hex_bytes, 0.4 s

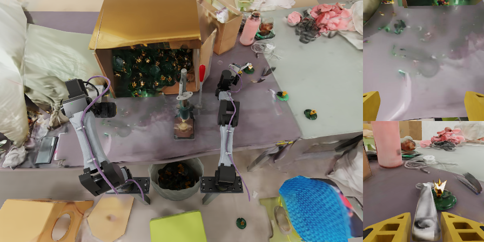R 378 932 901, 66 4 75, 75 -1 -66, 24. L -336 716 458, -1 85 52, 100 0 2, 75. Camera 1002, 1 87 49, 100 -1 0

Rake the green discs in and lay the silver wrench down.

8059DF80E578805808FFF80080080080080080030D
